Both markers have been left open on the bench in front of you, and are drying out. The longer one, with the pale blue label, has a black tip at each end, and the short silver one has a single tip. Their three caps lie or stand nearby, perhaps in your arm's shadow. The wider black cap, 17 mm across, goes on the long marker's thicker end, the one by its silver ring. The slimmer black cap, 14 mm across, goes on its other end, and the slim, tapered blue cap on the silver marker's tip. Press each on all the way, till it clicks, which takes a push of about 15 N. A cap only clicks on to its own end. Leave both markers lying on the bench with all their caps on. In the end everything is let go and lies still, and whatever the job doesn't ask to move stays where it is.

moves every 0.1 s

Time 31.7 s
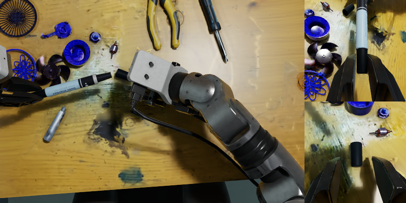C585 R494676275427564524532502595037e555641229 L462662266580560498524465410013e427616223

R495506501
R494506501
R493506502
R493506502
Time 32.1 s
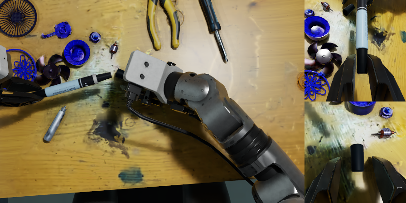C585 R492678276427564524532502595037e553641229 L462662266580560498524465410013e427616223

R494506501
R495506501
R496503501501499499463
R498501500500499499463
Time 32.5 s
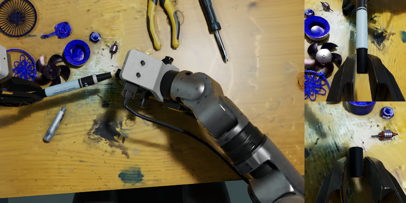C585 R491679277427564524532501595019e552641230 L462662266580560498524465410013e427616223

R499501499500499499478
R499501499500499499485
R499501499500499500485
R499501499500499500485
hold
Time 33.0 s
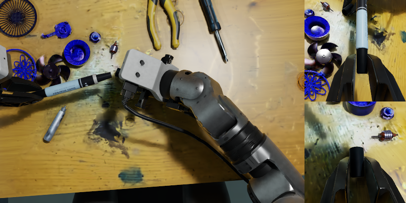C585 R491679277427564524532501595016e552641230 L462662266580560498524465410013e427616223

hold
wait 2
R504493500502497499490
R507484500505493498490
R506480500509488498490
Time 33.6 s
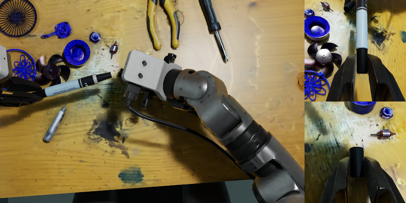C585 R493677277428566522527497596016e554640231 L462662266580560498524465410013e427616223

R502479501512484499490
R501481500513482500490
R502481500514481500490
R502481500514481501490
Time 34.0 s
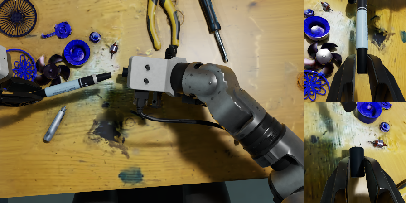C585 R495672276426565516506483598016e559637234 L462662266580560498524465410013e427616223

R501481500514481501490
R501481499514482502490
R501482499514482503490
R498479498513483504490
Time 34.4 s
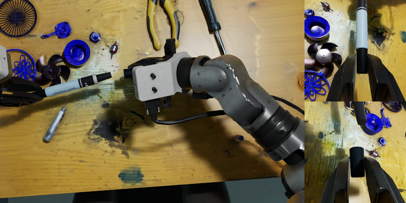C585 R495666275422562508484468593016e562634236 L462662266580560498524465410013e427616223

R495476498513484504490
R496482499508490503490
R498489500504495502490
R500494502
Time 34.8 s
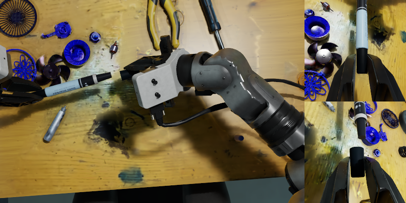C585 R494662274420560504475460588016e563632238 L462662266580560498524465410013e427616223

R500495503
R500496504
R501496504
R501496503
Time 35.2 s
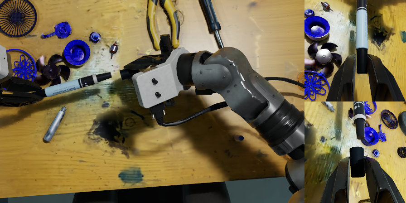C585 R494662274420560504474459588016e563632238 L462662266580560498524465410013e427616223

R500497502
R500498501
hold
hold
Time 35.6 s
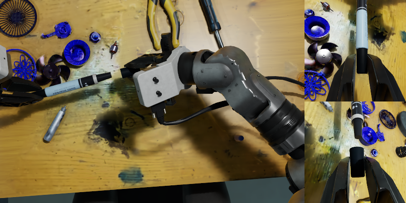C585 R494661275420560505475459588016e563632238 L462662266580560498524465410013e427616223

hold
hold
R498500500 L501499500500499500490
R496501500499500501490 L503499499
R495502499 L506499500
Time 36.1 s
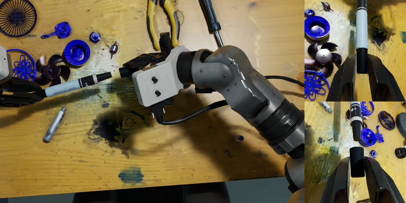C585 R493661275419559505475459588016e562632238 L462662266579561498525465410013e427616223

R494503499 L507499501
R494502498 L507500502
R494502498 L508499503
R494502498 L508499503
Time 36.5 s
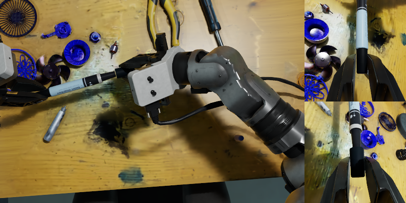C585 R492661274419558504476460588016e561633239 L464662266579561498525465410013e427616223

R492501497 L509500503
R492502497 L509500503
R492501497 L509500503
R493501497 L509499503
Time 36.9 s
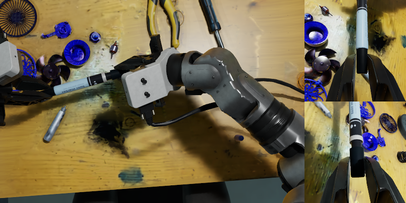C585 R490661274419559504475460588016e560633239 L466662267579561498526464410014e427616224

R491499496501500501490 L510498503
R491499497 L510498504501500498490
R490498496501499502490 L512497504502500497490
R487497494500499503490 L513496505502500497490
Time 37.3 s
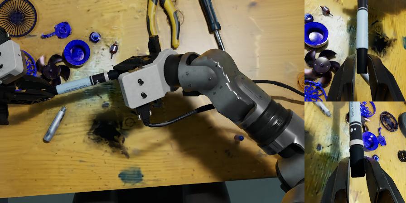C585 R490662274421561506476460589016e560633239 L466662267578562499527464411013e427616224

R485495493500498504490 L516495505502501496490
R483494491500497505490 L517494506502501495490
R481492490500496506490 L519492507503502494490
R480491489500496506490 L520492507503502494490
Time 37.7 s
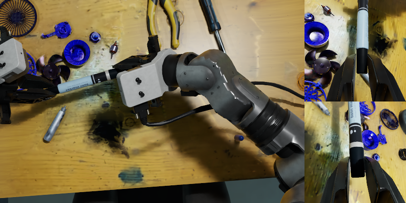C585 R489663274422562507477461589016e559634239 L467663268578563500529463412014e427616224

R478490488500496506490 L521491507504502494490
R476489486501495507490 L523491507504502493490
R500500500500500500490 L500500500500500500490
R500500500500500500490 L500500500
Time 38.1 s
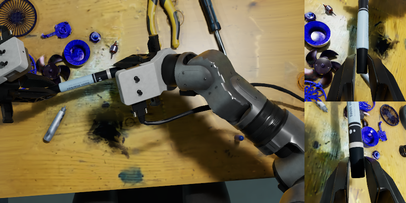C585 R489664275423563508478462590017e559634239 L467663268577564500531463412014e427616224

R497499498 L502500501
R497500498 L502501501
R498500499 L501500501
R500499499 L500500501
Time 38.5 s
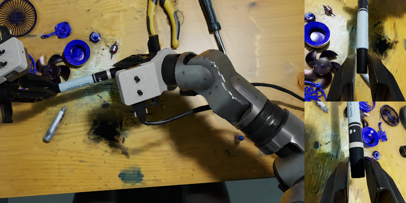C585 R489664275423563508478462590017e559634239 L467663268577563500530463412014e427616225

R501499499 L498500500
R501499500 L497500500
L497501500
L497501500
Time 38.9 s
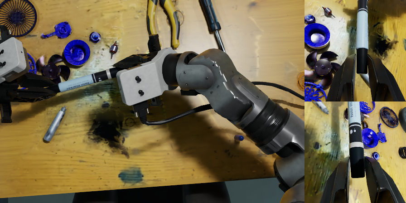C585 R489663275422562507478461590017e559634239 L467662268578563500529464411014e427616224

L498502499
L498502499
L498502500
L498501500
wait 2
L499501500500499501521
L499501500500499501521
L499500499500500501515
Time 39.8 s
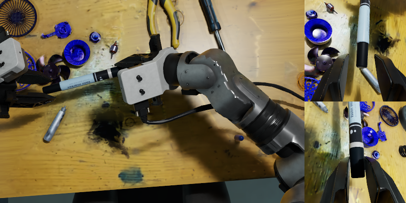C585 R490664275422562508479462590017e559634239 L466663268577564501531464412032e427616224

L502498500
L502498500
L502499500
L502499500
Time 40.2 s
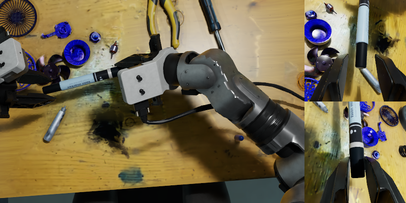C585 R490664275422562508479462590017e559634239 L466663268577564501531464412033e427616224

R505500500 L502499500
R511501501
R515501502
R510500502
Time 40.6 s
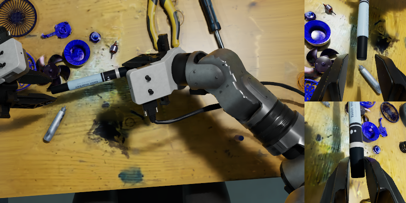C585 R493664275422563508478462590016e561633238 L466663268577564500530464412033e427616224

R510500501497500500490 L499501496501497500500
R513501500495501499490 L498502492502495500500
R517503501494501498490 L498503489503494499500
R515503501494501498490 L499501491504494499500
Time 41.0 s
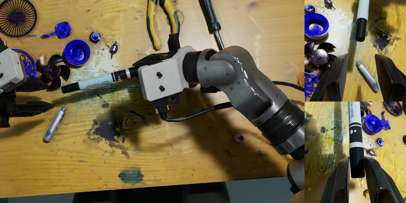C585 R498665275424564505478467592016e563632238 L465664265576565506536466413033e426614220

R515503500493501498490 L499501492505492499500
R515503500493501498490 L499500493505490499500
R516504500493501498490 L499500493506489499500
R513504499494501499490 L500499495506491500500
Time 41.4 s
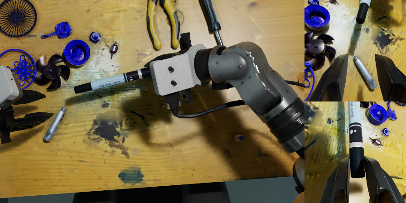C585 R503666275425566500478475594016e565631238 L463665261574564518546471416033e424610214

R514504499494501499490 L500499495506491500500
R515505499493501499490 L499500494506489500500
R516506500493502498490 L498501491506488500500
R512504500495501499490 L500499495505491500500
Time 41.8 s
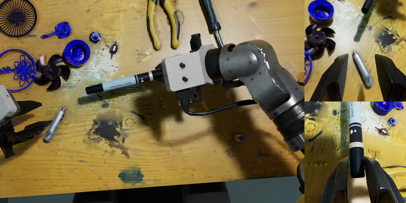C585 R508668275426568496479482596016e566630237 L462666259570564531556476421033e424604210

R512505499495501498490 L500499495506491500500
R513507499494501498490 L498501492506489501500
R515508499493502498490 L497503488505487502500
R510505499495501499490 L499502493503491501500
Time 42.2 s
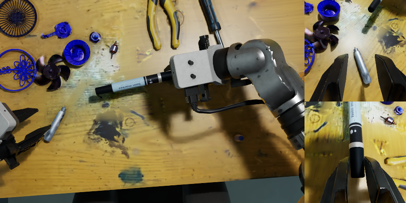C585 R511671274428569493480489597016e566630237 L461666257564562544566484427033e424600209

R509505500495501499490 L499502492503491501500
R509507500495501499490 L497505489503490501500
R510507500495501499490 L497506485503490502500
R507506499496500499490 L498505488503492502500
